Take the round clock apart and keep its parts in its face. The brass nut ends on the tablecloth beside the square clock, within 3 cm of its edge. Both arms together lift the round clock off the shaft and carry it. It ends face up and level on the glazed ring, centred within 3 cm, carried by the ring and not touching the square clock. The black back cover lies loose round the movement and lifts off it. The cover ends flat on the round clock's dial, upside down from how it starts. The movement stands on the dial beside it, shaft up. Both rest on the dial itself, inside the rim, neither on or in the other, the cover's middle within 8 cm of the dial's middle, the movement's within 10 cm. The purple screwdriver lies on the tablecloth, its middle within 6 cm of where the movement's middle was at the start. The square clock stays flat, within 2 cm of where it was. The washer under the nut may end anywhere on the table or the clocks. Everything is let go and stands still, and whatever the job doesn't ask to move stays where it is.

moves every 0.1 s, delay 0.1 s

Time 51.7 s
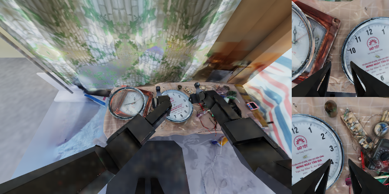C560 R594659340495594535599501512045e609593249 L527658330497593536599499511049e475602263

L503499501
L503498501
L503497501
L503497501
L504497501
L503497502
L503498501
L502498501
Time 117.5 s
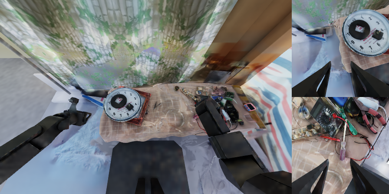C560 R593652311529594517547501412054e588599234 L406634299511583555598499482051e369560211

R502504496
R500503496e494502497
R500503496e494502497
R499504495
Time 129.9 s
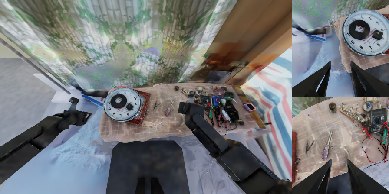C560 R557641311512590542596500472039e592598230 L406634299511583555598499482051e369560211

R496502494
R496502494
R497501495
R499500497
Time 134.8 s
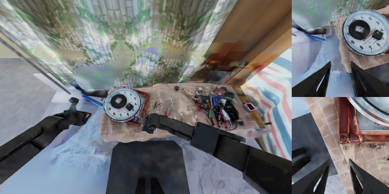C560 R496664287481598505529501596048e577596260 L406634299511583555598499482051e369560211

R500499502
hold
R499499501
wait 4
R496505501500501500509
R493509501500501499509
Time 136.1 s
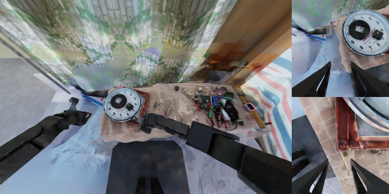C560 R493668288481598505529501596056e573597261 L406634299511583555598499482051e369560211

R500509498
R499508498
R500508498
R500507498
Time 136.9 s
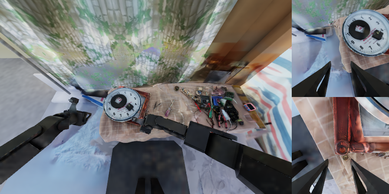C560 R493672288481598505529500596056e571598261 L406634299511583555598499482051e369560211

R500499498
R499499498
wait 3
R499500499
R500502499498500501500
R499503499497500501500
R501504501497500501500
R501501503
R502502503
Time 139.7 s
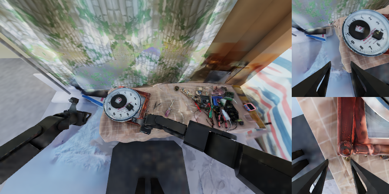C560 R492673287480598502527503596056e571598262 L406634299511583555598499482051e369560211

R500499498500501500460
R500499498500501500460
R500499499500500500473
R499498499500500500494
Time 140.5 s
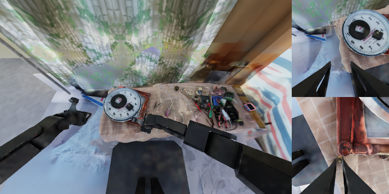C560 R492672288480598503528503596015e571598262 L406634299511583555598499482051e369560211

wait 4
R500500499500500500492
R500500499500500500492
hold
hold
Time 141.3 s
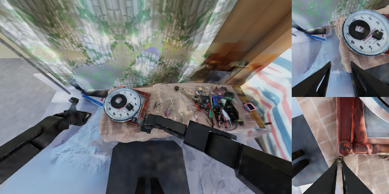C560 R492672287480598503528503596010e571598262 L406634299511583555598499482051e369560211

hold
R501497500
R500495500
R502495504
R504497509
R505498512502501499500
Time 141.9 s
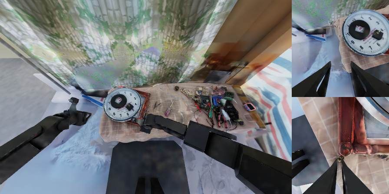C560 R492671287480598502528503596010e571598262 L406634299511583555598499482051e369560211

R505499514
R505499513
R507500515
R507499518503501499500
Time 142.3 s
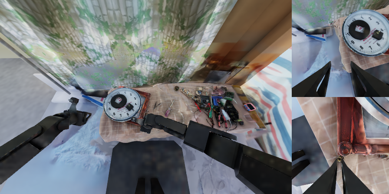C560 R492672288480598502528504596010e571598262 L406634299511583555598499482051e369560211

R507499517503501499500
R506501513
R506503512
R506502512
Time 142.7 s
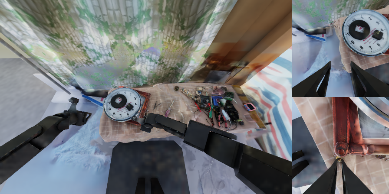C560 R492672289479598503529503596010e571597262 L406634299511583555598499482051e369560211

R506501511502500498500
R506501511502500497500
R506501511
R506501510
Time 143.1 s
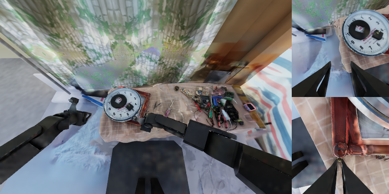C560 R492672290479598504529503596010e571597263 L406634299511583555598499482051e369560211

R506501509
R506500507
R504501503
R503500502
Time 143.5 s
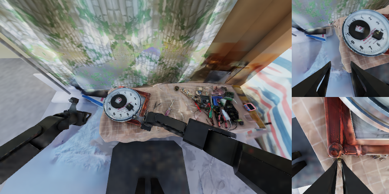C560 R493672292480598505529501596010e571597264 L406634299511583555598499482051e369560211

R502500501
hold
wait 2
R501497500
R500494500
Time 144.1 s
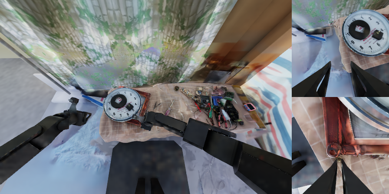C560 R493672292481598505529501596010e571597264 L406634299511583555598499482051e369560211

R499493503
R498493506
R498493507
R499495507
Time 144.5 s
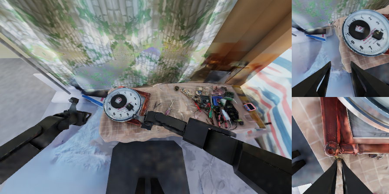C560 R494672293482598505529500596010e571596264 L406634299511583555598499482051e369560211

R500497507
R500500506
R498501504
R497499501
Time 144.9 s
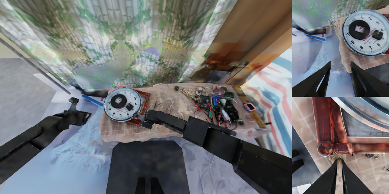C560 R495673295483598506529500596010e571596266 L406634299511583555598499482051e369560211

R497498500
R498498500
R498498500
R498498500
R498498500
R498499500
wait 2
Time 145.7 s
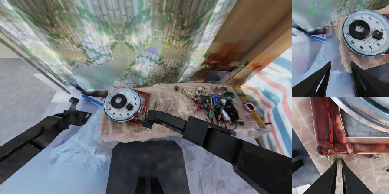C560 R495673295482598506529500596010e570596266 L406634299511583555598499482051e369560211

hold
R499499500
R497498500
R496498501
R495498501
R495498501
R496498501
R497498500500500501513
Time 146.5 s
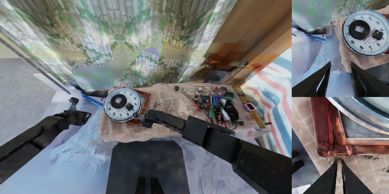C560 R494673296482598505529500596010e570596266 L406634299511583555598499482051e369560211

R497498500500500501513
R498498500500500501509
R498498501
R498498501
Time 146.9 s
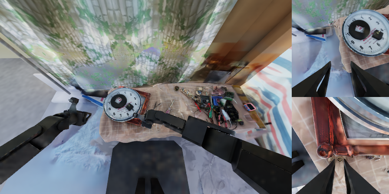C560 R494673295482598505529501596021e570596266 L406634299511583555598499482051e369560211

R498498500
R502489499
R506480498
R511472496501502503500
R522474495502505503500
R531475490502509505507
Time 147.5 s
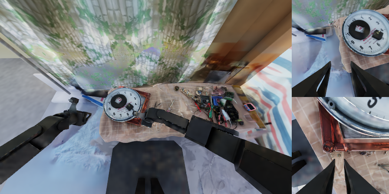C560 R497664298480598508533499595021e576595263 L406634299511583555598499482051e369560211

R531475481502512507507
R531474479502513508508
R531471482503512508505
R531470485503512508507
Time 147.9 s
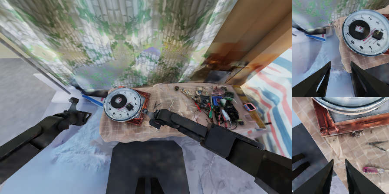C560 R509655293473595516550499587031e591593252 L406634299511583555598499482051e369560211

R531470485503513508505
R519482487502507505500e521494472
R506492489
R499498494
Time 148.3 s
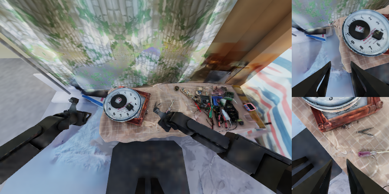C560 R518648291470593523560500580035e600591243 L406634299511583555598499482051e369560211

R498498495
R498498495
R498498495
R498499495
R499500496
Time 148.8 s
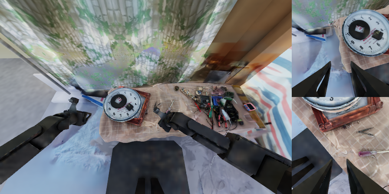C560 R518647290469592522560501580035e601591242 L406634299511583555598499482051e369560211

hold
hold
hold
hold
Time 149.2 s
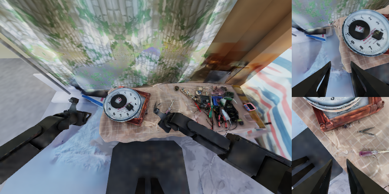C560 R518647290469592522560501580035e601591242 L406634299511583555598499482051e369560211

hold
hold
hold
hold
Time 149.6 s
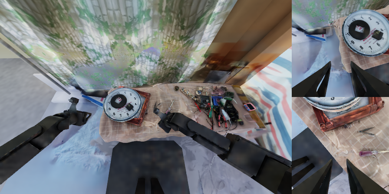C560 R518647290469592522560501580035e601591242 L406634299511583555598499482051e369560211

hold
hold
hold
hold
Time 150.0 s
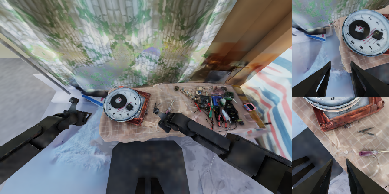C560 R518647290469592522560501580035e601591242 L406634299511583555598499482051e369560211

hold
hold
hold
hold
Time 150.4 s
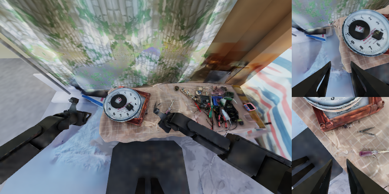C560 R518647290469592522560501580035e600591242 L406634299511583555598499482051e369560211

done
